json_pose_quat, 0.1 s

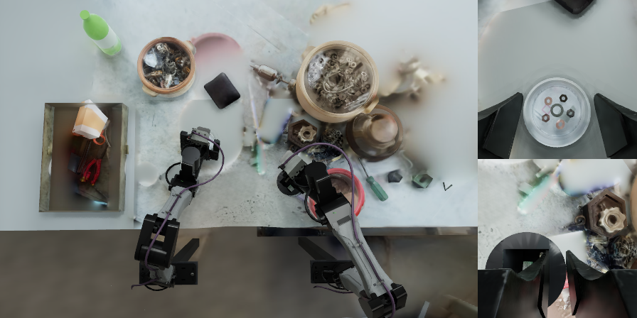R 356 -125 191, 53 43 -73, 73 -67 13, 19. L 489 177 28, 84 -23 -49, -26 -97 0, 87. Camera 294 51 1306, 9 0 -100, -1 -100 0
{"right": {"position": [0.356, -0.125, 0.191], "rotation": [0.090, -0.843, -0.394, -0.354], "gripper": 0.019}, "left": {"position": [0.489, 0.177, 0.028], "rotation": [0.068, 0.856, -0.113, 0.501], "gripper": 0.087}}

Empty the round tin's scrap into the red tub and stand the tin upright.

{"right": {"position": [0.356, -0.136, 0.207], "rotation": [0.065, -0.844, -0.393, -0.359], "gripper": 0.000}, "left": {"position": [0.485, 0.179, 0.019], "rotation": [0.066, 0.864, -0.114, 0.485]}}
